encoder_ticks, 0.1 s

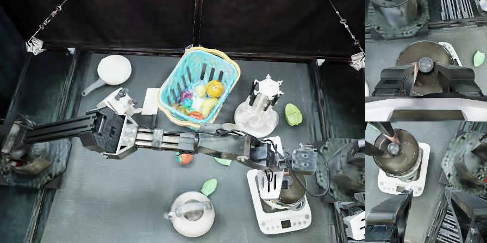R joints 74 -19 31 -21 106 142, -132 -355 219, 54 21 -81, 37 -93 0, 44. L joints -5 56 -64 0 54 0, -69 -246 139, -7 -66 -75, -99 11 0, 25. Camera -301 15 917, 44 2 -90, 5 -100 1
2893,1832,2398,1806,3258,3669,44,1995,2688,1325,2044,2663,2047,25

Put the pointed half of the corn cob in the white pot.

2893,1832,2398,1806,3258,3669,44,1985,2661,1331,2042,2643,2042,19
